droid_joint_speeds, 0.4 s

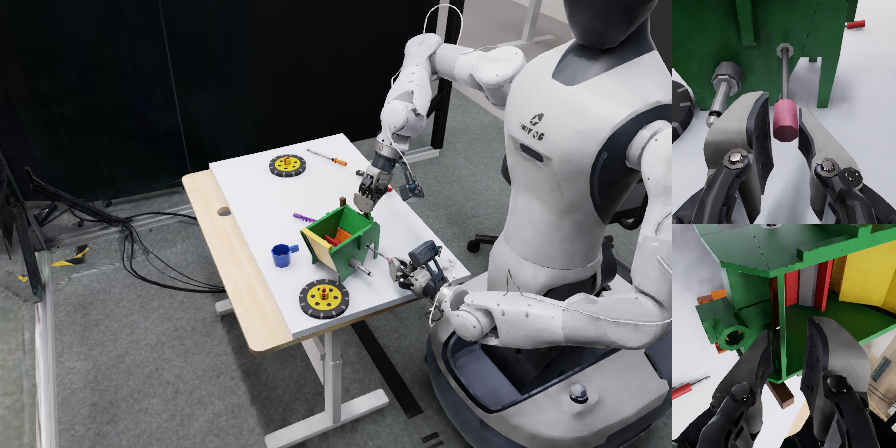R joints -37 -7 21 -134 -64 -44 49, 368 -250 150, 46 16 -87, 82 30 49, 18. L joints 66 -70 -15 -75 63 -11 28, 353 -114 74, 33 -94 1, -94 -33 1, 14. Camera 880 695 971, -32 -71 -63, -91 41 0

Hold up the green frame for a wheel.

[-0.04, -0.09, -0.04, 0.09, -0.10, 0.03, -0.03, 0.87, 0.00, 0.00, 0.00, 0.00, 0.00, 0.00, 0.00, 1.00]
